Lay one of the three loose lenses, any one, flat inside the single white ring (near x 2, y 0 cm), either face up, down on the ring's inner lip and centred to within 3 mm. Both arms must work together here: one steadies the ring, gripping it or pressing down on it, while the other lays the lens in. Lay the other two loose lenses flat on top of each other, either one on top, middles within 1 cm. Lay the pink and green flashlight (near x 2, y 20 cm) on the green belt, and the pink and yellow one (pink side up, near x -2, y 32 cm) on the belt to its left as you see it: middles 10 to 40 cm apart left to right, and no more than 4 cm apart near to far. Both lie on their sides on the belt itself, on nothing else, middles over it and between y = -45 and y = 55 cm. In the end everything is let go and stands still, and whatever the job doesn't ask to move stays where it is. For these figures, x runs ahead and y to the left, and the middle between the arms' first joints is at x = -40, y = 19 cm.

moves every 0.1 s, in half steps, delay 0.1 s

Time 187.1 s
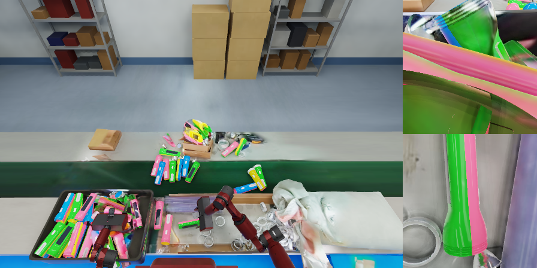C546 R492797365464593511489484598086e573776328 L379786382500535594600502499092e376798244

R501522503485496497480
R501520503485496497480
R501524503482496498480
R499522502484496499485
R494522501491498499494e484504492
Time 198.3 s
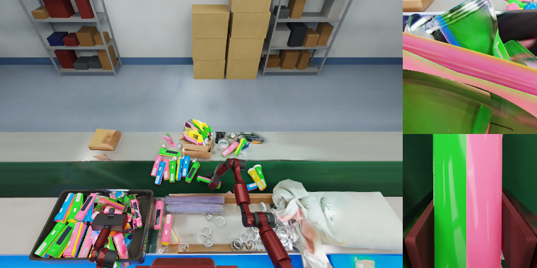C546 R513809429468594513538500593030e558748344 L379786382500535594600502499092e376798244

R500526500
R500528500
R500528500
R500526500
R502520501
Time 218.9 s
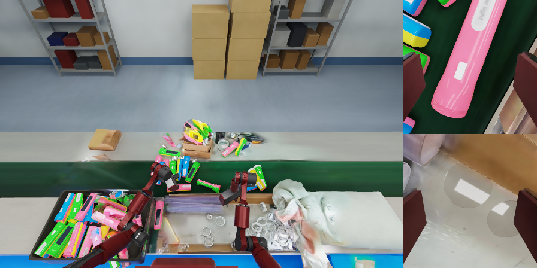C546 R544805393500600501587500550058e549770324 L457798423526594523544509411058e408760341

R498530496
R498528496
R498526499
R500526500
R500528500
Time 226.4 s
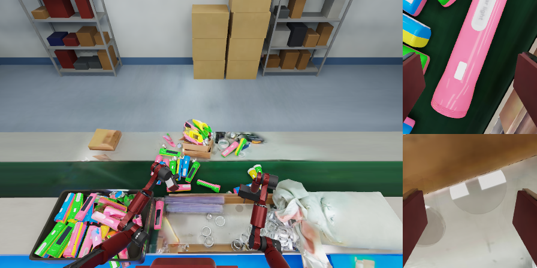C546 R574809394500600500593500464056e567774327 L457798423526594523544509411058e408760341

hold
hold
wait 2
R502506501e500504496
R505520503e503508492
R505524503e501508491
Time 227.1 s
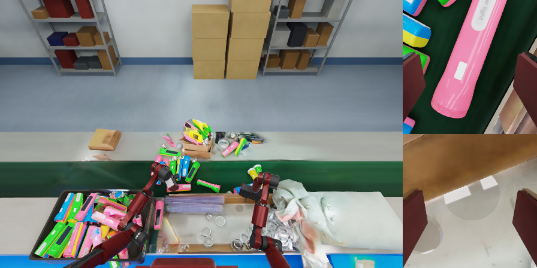C546 R575809395500600500592500461056e569774327 L457798423526594523544509411058e408760341

R502514501e500506493
hold
hold
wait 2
R499510497503500499506
R499520494503500499506
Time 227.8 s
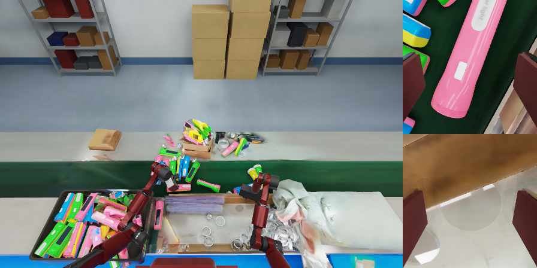C546 R576813395500600500592500461060e569775326 L457798423526594523544509411058e408760341

R499522494
R498518499
R500514500
R500512500
R500506500500500500495
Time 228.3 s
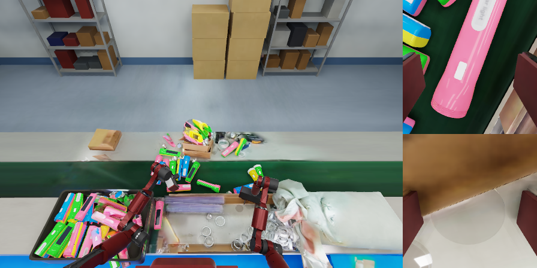C546 R576816395500600501592500461061e569776324 L457798423526594523544509411058e408760341

R500500500500500500495
R500500500500500500490
R500500500500498500490
R500500500500498500490
R498502499500500500490
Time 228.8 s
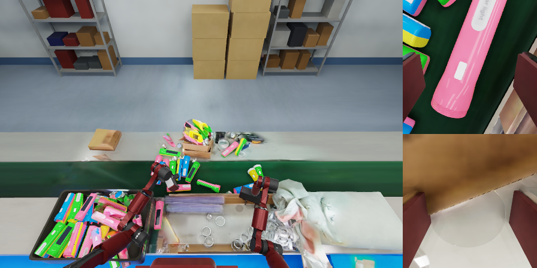C546 R576817395500600501592500461048e569777324 L457798423526594523544509411058e408760341

R497500501500500500490
R500498500500500500490
R500500500500500500495
R500500500500500500495
R498488499500500500495
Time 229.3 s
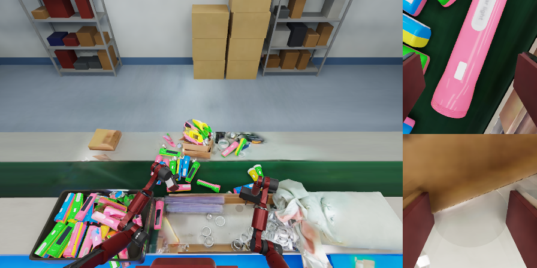C546 R576817395500600501592500461047e569777324 L457798423526594523544509411058e408760341

R500476500500500500505
R500474500
R500470500
R500472500
R499472502
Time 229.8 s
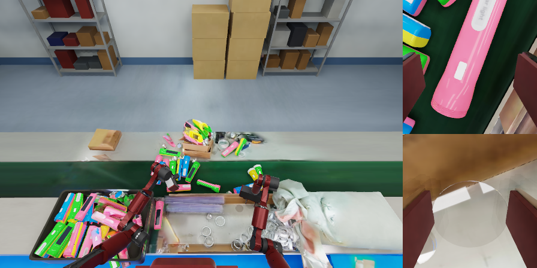C546 R575811394500600501592500461047e569775325 L457798423526594523544509411058e408760341

R500480500
R502492501
hold
hold
hold
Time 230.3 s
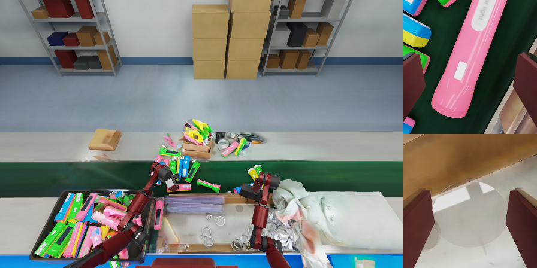C546 R575808394500600501592500461047e569774327 L457798423526594523544509411058e410760340

hold
L516502486501502503500e510506492
L560498455505508508500e541516477
L614488416510512511500e578526453
L650466385513512509500e607528433
L663434369517510504500e620520421
L653406366521504497500e621508416
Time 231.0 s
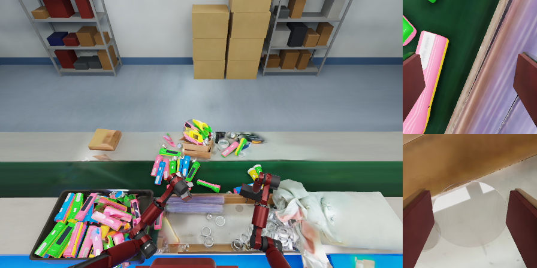C546 R575808394500600501592500461047e569774327 L486790401522593530536521409058e427764329

L626392379519498489500e607498419
L591402404513496487500e584490435
L551434443508496491500e552488460
L520474477e521496482
L503496495
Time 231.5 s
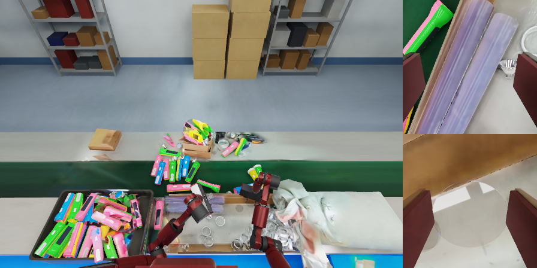C546 R575808394500600501592500462047e569774327 L507770381528587541540528413058e447764315

hold
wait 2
L502508501501496498500e499506494
L508530503501486491500e496522476
L513558501503476485500e494544451
L518584495503466481500e491558425
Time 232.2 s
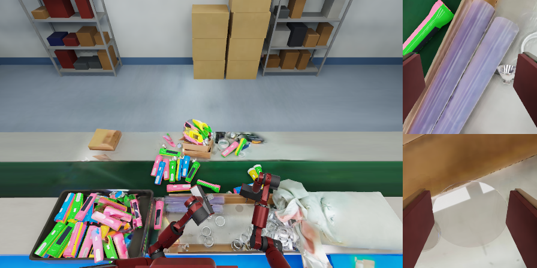C546 R575808394500600501592500462047e569774327 L508774381529585544548527416058e447767310

L523596484505462474500e488566404
L527598470505462470500e487566387
L530592453506464468500e487558377
L534578441508470469500e486546374
L537562431507476471500e488534378
